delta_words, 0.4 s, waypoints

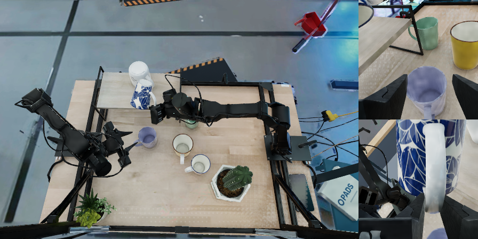R -110 786 394, -87 38 32, 49 60 63, 14. L -194 842 279, 74 43 51, 47 21 -86, 45. Camera 1037, 0 92 40, 100 0 0

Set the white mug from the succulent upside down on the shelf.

R left 45 down 33 away 54 tipaway 25 ccw 10 tipright 11 close 13 L left 46 down 48 near 16 tipnear 9 ccw 2 tipleft 1 open 1
